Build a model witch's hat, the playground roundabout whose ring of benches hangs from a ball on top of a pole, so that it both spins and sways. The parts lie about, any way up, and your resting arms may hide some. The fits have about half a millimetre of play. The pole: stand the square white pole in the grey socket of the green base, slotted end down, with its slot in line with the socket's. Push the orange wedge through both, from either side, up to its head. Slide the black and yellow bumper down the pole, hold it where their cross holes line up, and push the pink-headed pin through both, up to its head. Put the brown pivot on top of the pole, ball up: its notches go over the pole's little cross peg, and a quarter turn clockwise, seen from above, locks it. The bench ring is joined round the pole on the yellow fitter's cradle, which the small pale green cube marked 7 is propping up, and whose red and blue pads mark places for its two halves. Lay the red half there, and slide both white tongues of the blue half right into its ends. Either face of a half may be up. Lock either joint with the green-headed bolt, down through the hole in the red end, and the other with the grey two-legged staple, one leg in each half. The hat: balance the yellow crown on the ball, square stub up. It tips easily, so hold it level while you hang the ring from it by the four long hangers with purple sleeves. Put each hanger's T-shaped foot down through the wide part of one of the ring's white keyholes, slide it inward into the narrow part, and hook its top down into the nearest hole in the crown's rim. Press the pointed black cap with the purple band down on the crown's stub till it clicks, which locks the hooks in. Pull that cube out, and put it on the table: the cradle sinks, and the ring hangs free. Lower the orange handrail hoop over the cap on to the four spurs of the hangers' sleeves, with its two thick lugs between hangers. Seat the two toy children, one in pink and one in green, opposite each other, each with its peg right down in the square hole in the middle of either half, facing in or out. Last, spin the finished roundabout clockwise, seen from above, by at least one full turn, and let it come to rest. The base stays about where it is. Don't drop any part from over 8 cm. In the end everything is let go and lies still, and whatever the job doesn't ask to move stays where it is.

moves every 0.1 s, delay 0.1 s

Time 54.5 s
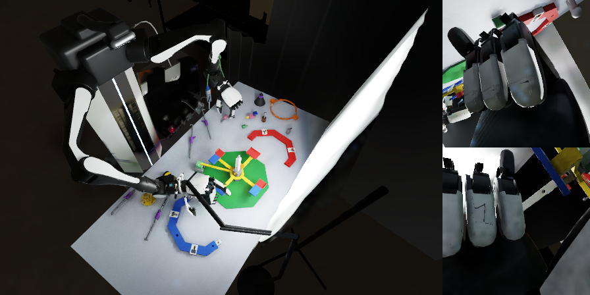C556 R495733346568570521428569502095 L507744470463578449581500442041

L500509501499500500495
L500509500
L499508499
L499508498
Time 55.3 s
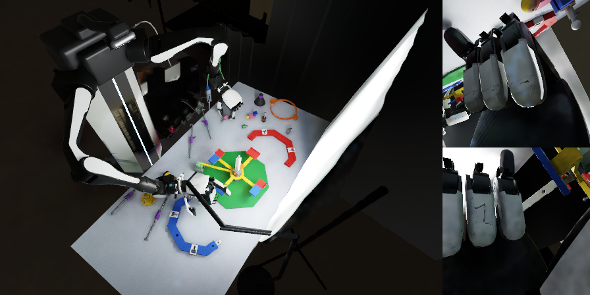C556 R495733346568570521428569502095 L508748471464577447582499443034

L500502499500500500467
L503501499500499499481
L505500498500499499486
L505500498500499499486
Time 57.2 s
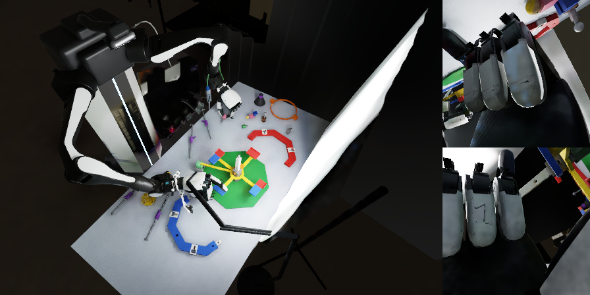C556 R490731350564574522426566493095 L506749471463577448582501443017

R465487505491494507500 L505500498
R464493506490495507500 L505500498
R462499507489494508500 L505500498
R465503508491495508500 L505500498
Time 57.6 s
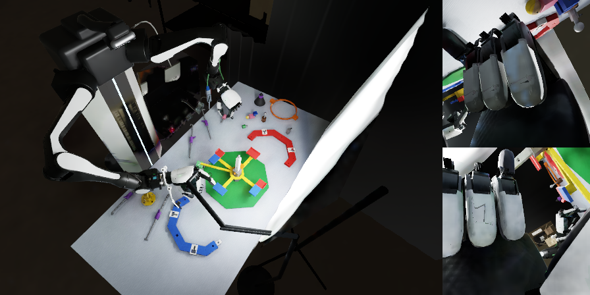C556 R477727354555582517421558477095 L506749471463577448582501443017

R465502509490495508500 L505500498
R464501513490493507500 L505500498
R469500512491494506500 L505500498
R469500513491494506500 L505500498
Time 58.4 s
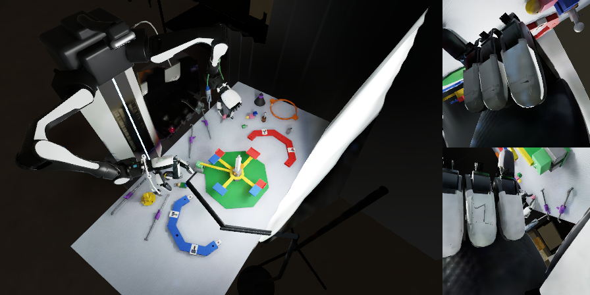C556 R454728365539592501421535450095 L506749471463577448582501443017

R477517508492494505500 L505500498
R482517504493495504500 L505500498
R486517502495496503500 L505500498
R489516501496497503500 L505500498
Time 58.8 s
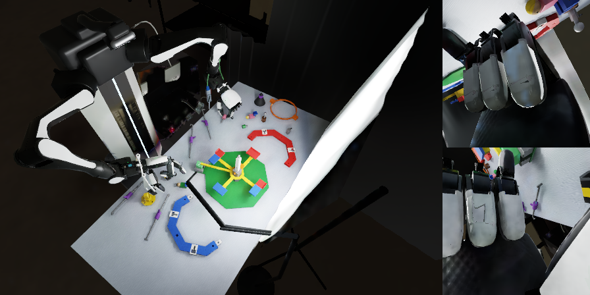C556 R447734367534594493423524440095 L506749471463577448582501443017

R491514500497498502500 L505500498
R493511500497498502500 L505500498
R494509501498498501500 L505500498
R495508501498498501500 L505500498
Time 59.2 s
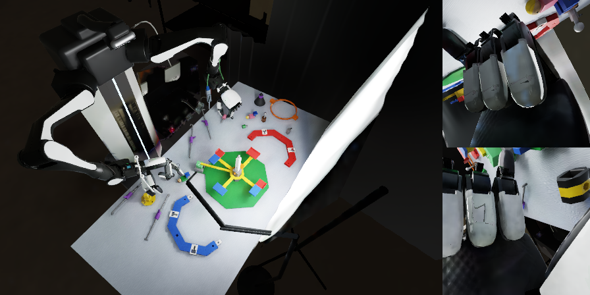C556 R443738367532594490425519437095 L506749471463577448582501443017

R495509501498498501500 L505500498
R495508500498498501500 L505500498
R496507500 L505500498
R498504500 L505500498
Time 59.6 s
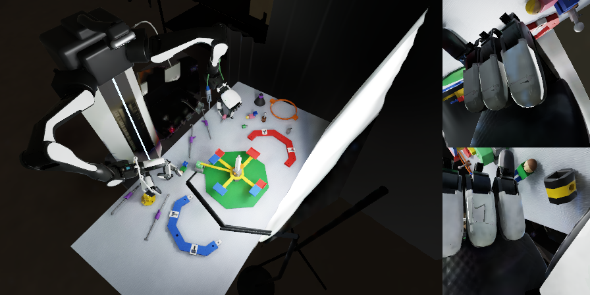C556 R442741367532594488426516434095 L506749471463577448582501443017

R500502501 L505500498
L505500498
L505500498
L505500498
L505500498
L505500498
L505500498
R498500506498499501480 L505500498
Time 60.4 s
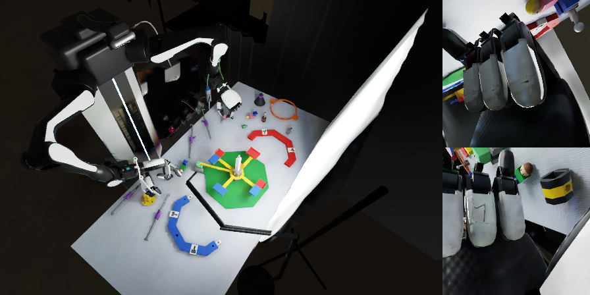C556 R441741367532594488426516434095 L506749471463577448582501443017

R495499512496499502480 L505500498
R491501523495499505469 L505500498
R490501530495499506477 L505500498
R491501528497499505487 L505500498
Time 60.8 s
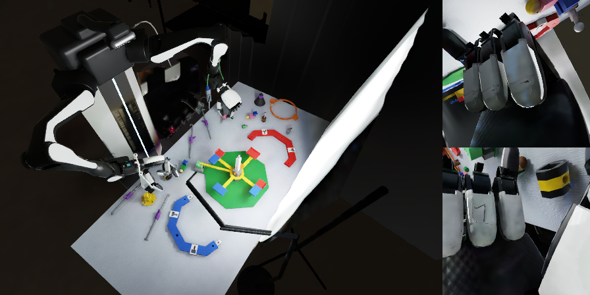C556 R439742371529594480427508432068 L506749471463577448582501443017

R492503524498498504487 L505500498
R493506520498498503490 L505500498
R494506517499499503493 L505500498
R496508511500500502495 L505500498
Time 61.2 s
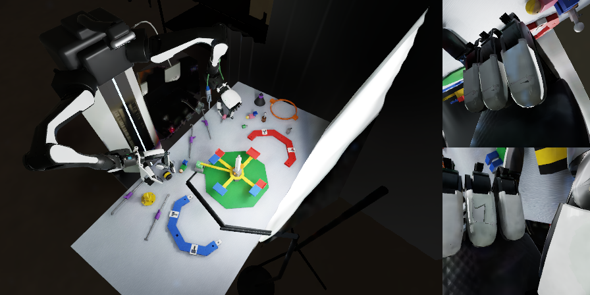C556 R437743378525594475428501431052 L506749471463577448582501443017

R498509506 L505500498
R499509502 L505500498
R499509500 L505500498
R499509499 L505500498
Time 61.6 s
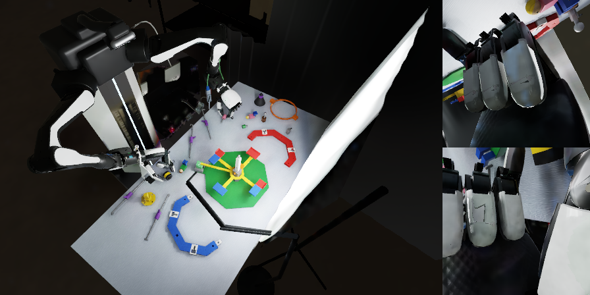C556 R437745381524594475428500431049 L506749471463577448582501443017

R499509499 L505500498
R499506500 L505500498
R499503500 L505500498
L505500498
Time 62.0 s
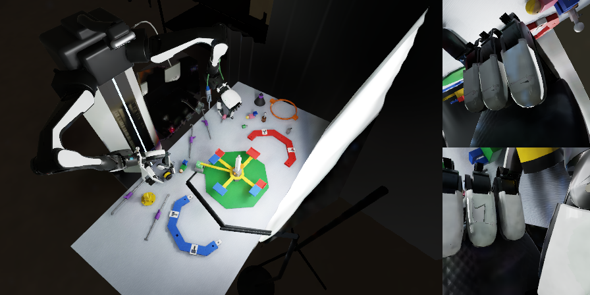C556 R436748380523594475428500431049 L506749471463577448582501443017

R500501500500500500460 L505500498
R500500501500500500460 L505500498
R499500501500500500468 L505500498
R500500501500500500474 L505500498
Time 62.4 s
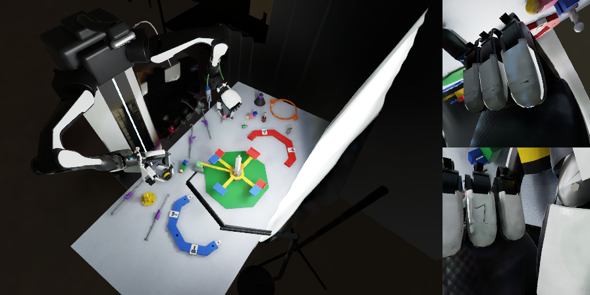C556 R436748380523594475428500431031 L506749471463577448582501443017

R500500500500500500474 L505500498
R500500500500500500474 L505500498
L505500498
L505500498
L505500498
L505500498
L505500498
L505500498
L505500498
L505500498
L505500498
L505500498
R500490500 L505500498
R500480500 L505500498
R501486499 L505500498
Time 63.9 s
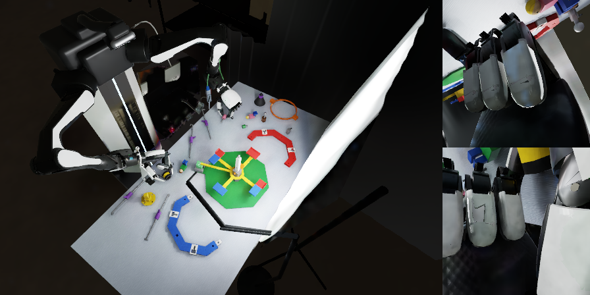C556 R436747381523594475428499431031 L506749471463577448582501443017

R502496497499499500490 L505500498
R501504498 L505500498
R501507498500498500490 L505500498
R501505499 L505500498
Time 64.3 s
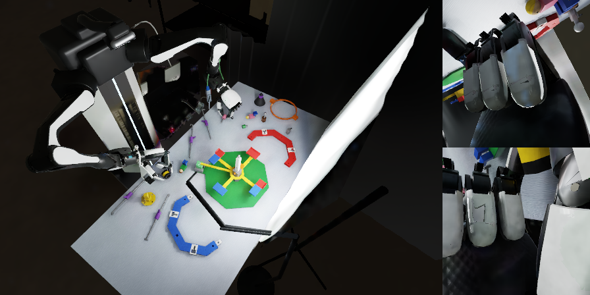C556 R436745380523594476429499430031 L506749471463577448582501443017

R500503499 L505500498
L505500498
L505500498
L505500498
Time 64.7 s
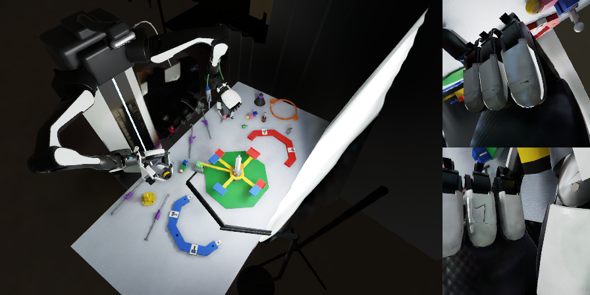C556 R436746380523594476429500429031 L506749471463577448582501443017

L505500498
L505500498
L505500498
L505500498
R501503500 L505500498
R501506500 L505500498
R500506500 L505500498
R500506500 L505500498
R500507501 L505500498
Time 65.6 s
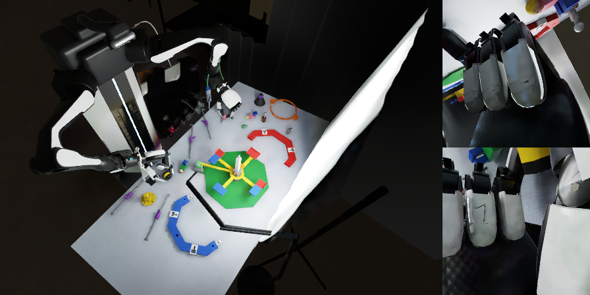C556 R437748380523594476429500429031 L506749471463577448582501443017

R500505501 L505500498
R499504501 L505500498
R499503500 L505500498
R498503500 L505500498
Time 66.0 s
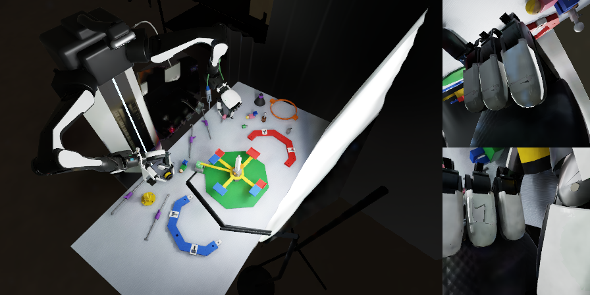C556 R438748380526594476430501429031 L506749471463577448582501443017

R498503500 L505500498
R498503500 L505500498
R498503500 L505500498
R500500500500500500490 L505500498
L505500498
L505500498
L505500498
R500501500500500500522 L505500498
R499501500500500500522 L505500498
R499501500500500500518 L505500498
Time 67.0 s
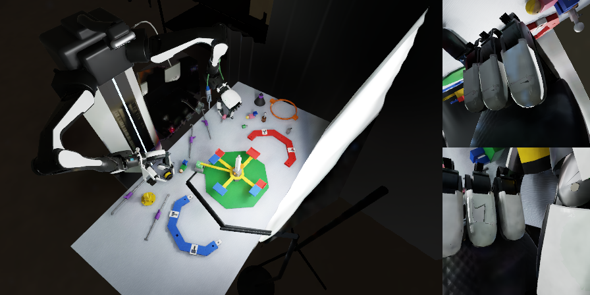C556 R437749380525594476430501429033 L506749471463577448582501443017

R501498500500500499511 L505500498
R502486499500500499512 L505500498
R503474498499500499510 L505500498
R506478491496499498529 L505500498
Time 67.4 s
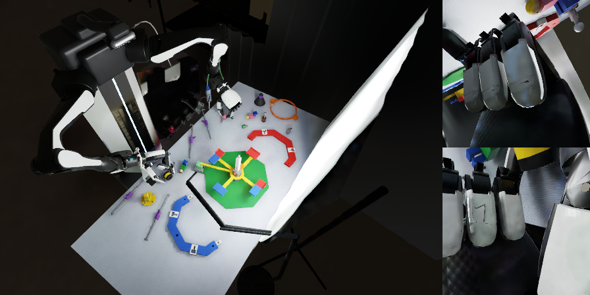C556 R436748381524594476430500429044 L506749471463577448582501443017

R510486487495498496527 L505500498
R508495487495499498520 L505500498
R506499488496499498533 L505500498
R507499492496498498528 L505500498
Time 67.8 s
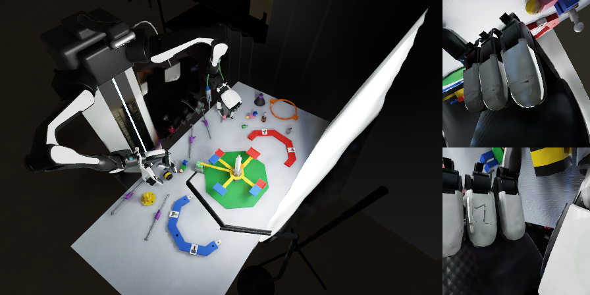C556 R438744377526593473431498428067 L506749471463577448582501443017

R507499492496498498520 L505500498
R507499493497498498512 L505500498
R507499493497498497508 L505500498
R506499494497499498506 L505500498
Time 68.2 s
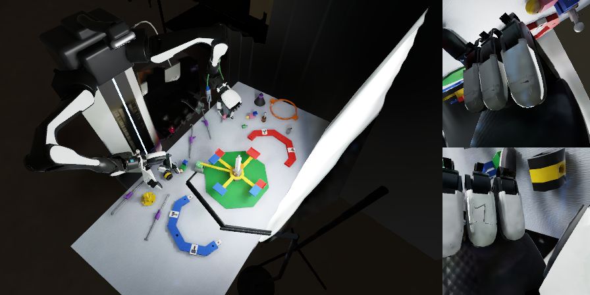C556 R440744374528591469432495426086 L506749471463577448582501443017

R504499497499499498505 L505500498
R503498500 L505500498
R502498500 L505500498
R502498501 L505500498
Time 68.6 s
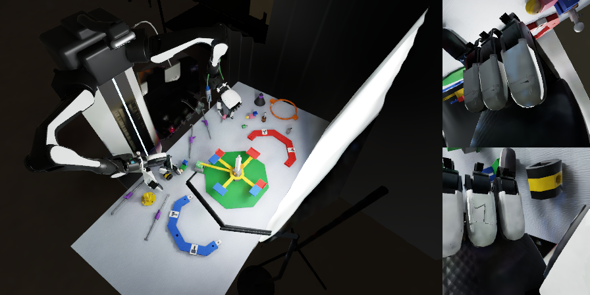C556 R441744373529590468433495426088 L506749471463577448582501443017

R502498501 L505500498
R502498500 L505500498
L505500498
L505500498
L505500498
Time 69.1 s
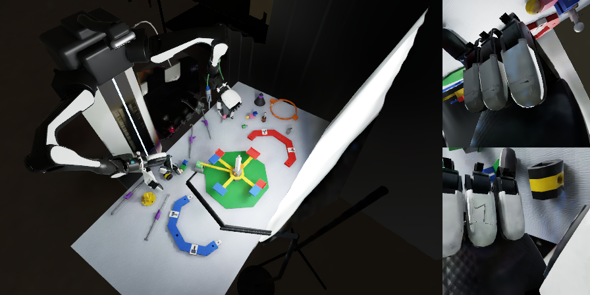C556 R441744373529590468433495426088 L506749471463577448582501443017

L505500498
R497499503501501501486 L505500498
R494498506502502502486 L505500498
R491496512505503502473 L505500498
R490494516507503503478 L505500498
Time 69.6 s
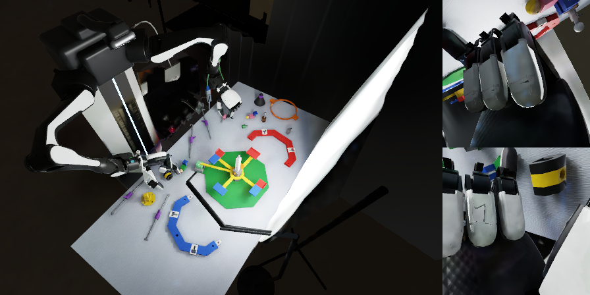C556 R440744375528591470432496427078 L506749471463577448582501443017

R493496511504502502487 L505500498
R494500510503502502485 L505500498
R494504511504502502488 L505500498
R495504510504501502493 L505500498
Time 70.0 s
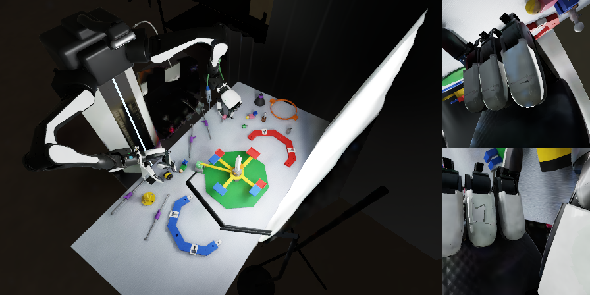C556 R438743379525593474430499429055 L506749471463577448582501443017

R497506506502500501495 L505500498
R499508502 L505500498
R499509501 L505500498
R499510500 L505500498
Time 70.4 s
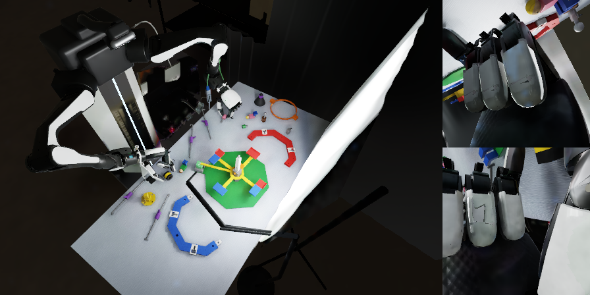C556 R437745381524594476429500429048 L506749471463577448582501443017

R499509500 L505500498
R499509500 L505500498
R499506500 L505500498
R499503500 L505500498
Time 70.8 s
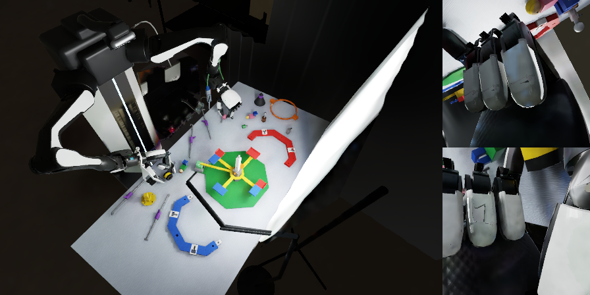C556 R437747380524594476429500429048 L506749471463577448582501443017

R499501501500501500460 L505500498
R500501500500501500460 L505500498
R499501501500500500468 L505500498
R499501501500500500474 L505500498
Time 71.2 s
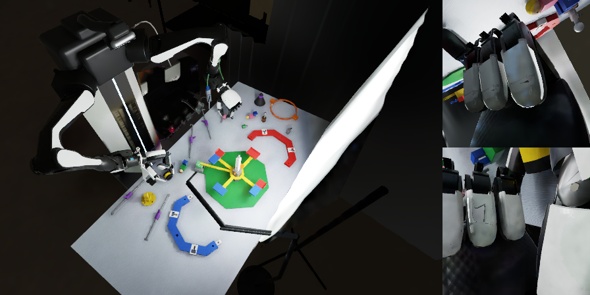C556 R437748380524594476429500430030 L506749471463577448582501443017

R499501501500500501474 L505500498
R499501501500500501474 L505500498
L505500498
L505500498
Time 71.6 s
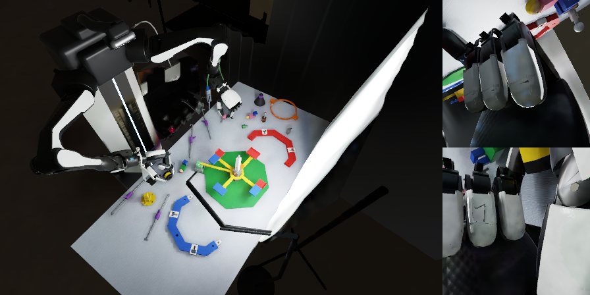C556 R437748380525594475429500429030 L506749471463577448582501443017

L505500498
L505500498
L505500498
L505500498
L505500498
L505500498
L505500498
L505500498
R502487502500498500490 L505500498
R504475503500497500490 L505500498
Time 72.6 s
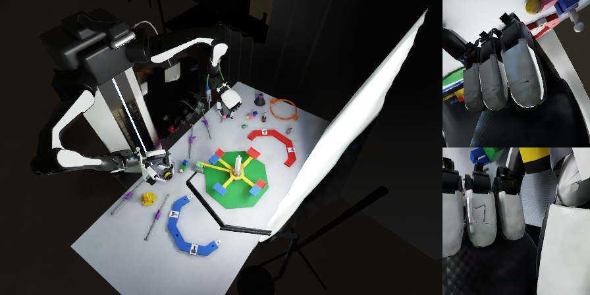C556 R437748380524594475429499429030 L506749471463577448582501443016

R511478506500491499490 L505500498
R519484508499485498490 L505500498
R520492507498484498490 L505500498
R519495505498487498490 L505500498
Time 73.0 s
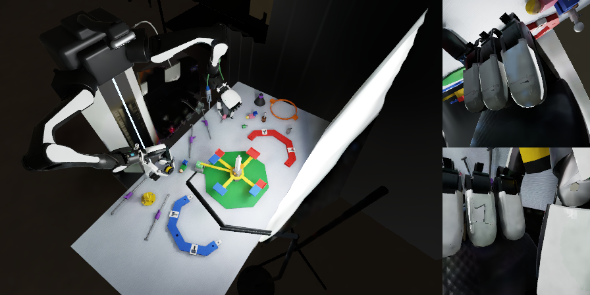C556 R440743386524595482441500420030 L506749471463577448582501443016

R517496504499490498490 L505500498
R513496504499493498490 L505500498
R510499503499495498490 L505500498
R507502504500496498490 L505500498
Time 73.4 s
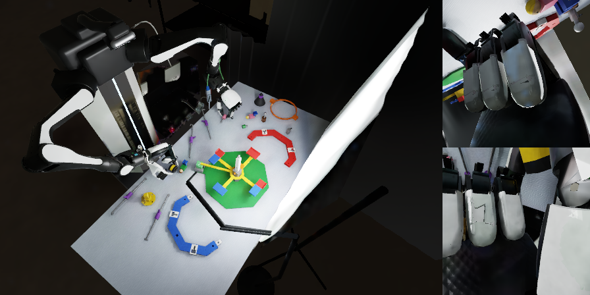C556 R444742387526595484451499413030 L506749471463577448582501443016

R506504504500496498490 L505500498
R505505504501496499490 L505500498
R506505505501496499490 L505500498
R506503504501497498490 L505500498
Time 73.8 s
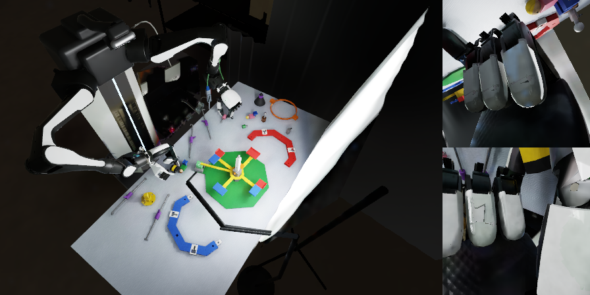C556 R445745388526595485455498411030 L506749471463577448582501443016

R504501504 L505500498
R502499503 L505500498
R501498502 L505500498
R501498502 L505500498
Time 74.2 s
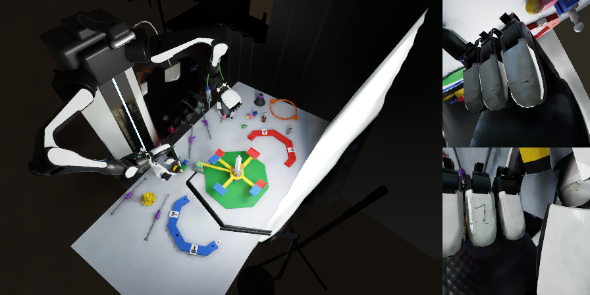C556 R446746388527595485456499410030 L506749471463577448582501443016

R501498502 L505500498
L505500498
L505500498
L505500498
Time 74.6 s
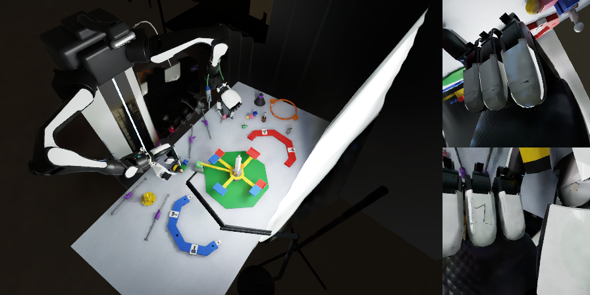C556 R446745388528595486457500410030 L506749471463577448582501443016

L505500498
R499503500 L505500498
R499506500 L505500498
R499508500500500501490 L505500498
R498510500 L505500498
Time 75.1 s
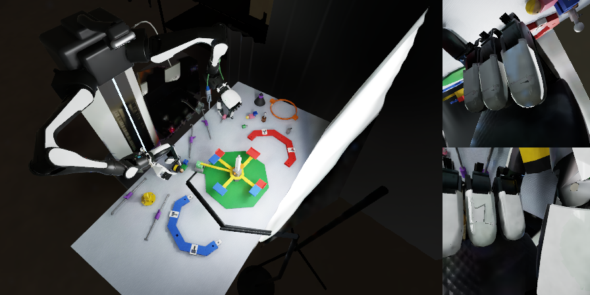C556 R447746389529595486457500410030 L506749471463577448582501443016

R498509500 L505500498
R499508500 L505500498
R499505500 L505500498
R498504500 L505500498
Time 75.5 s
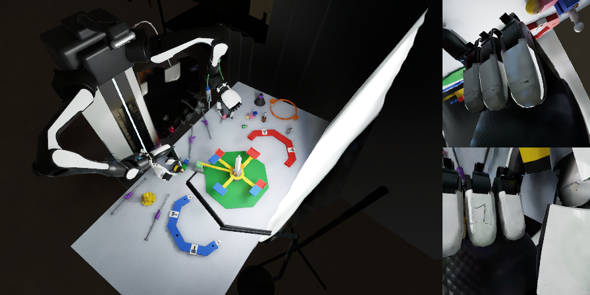C556 R447748389530594486458500409030 L506749471463577448582501443016

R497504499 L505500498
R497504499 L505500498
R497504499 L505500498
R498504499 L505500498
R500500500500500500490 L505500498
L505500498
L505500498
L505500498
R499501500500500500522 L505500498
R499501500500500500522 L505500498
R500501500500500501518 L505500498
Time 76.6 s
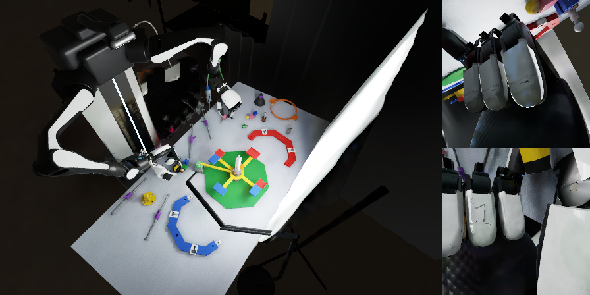C556 R447748389530594487458501409033 L506749471463577448582501443016

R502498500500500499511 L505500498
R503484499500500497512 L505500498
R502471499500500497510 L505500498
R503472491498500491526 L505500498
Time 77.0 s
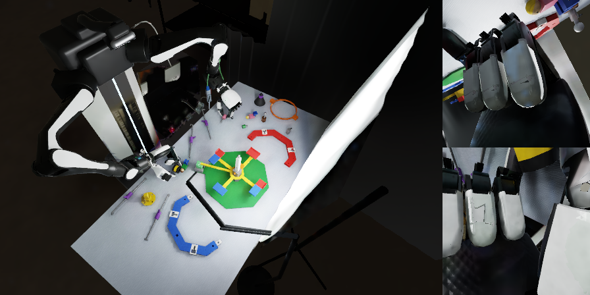C556 R446747389529595487457500410043 L506749471463577448582501443016

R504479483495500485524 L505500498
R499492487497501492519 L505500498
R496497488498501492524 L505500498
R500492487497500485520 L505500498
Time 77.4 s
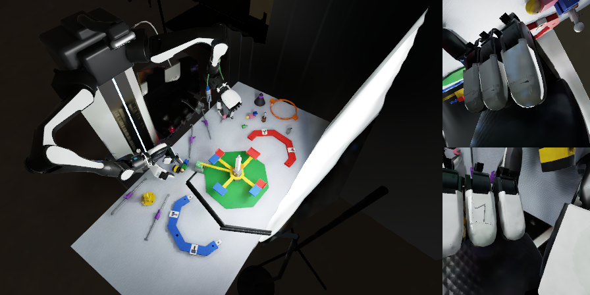C556 R448739385543588482458502409063 L506749471463577448582501443016

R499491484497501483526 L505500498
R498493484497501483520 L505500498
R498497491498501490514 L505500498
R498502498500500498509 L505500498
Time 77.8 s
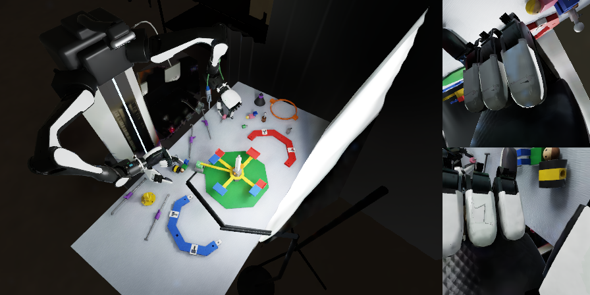C556 R448735379562575476458506409084 L506749471463577448582501443016

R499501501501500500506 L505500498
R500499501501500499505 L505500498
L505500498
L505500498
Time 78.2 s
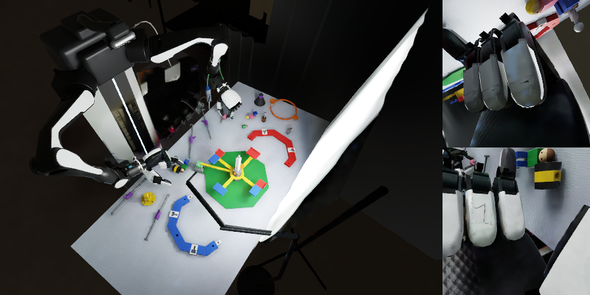C556 R447736378562575476457507410088 L506749471463577448582501443016

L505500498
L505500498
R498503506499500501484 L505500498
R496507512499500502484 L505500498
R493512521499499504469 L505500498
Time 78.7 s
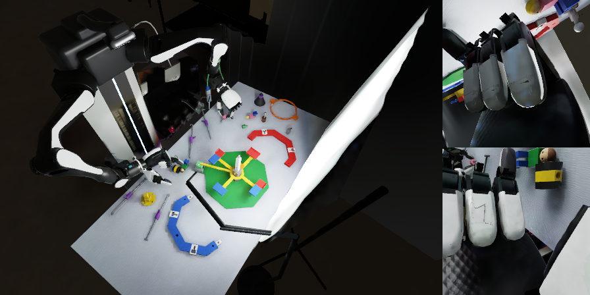C556 R447736379563574476458506410083 L506749471463577448582501443016

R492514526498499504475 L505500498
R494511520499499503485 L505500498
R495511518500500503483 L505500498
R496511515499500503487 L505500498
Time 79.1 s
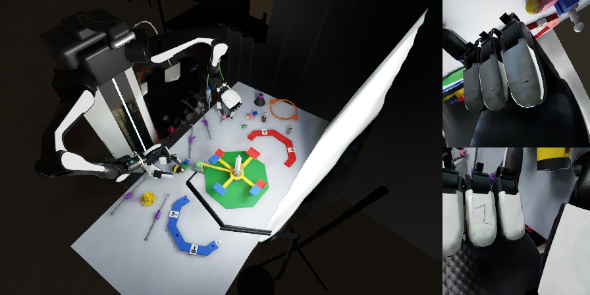C556 R445740386560575474458502409054 L506749471463577448582501443016

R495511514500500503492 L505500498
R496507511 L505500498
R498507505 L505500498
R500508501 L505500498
